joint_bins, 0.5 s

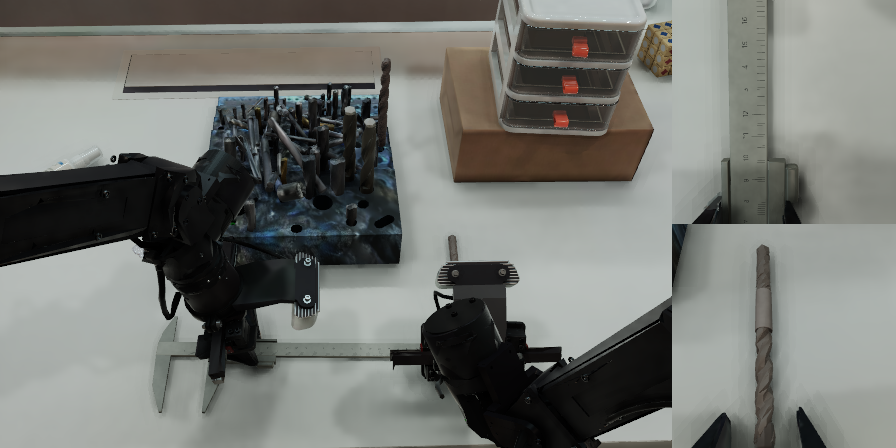R joints 39 100 29 30 34 24, 344 -153 9, 83 -5 -56, -6 -100 1, 32. L joints -28 115 79 -45 15 64, 326 78 14, -3 -30 -95, -100 4 1, 29. Camera -124 13 718, 66 -4 -75, -5 -100 1

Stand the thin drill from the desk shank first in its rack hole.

128 134 128 135 128 128 85 128 129 129 128 130 127 53
